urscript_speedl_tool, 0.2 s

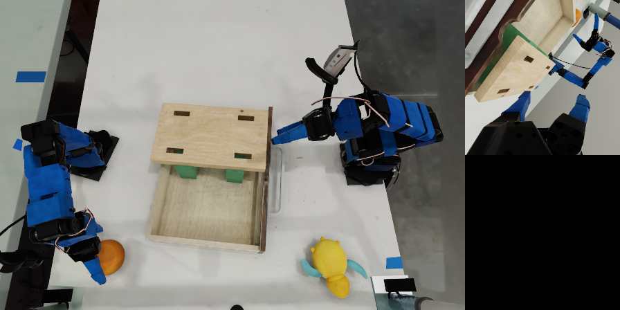R 83 447 228, -87 50 -3, -38 -69 -61, 57. L -267 570 59, -2 100 7, -35 -7 93, 88. Camera 635, -1 92 39, 100 1 0

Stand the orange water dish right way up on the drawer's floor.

speedl(in_tool([-0.005, -0.003, -0.012, -0.04, -0.07, -0.27]), a=5) # right
rq_move(124) # right
speedl(in_tool([0.027, 0.003, 0.017, -0.10, -0.02, 0.27]), a=5) # left
rq_move(55) # left
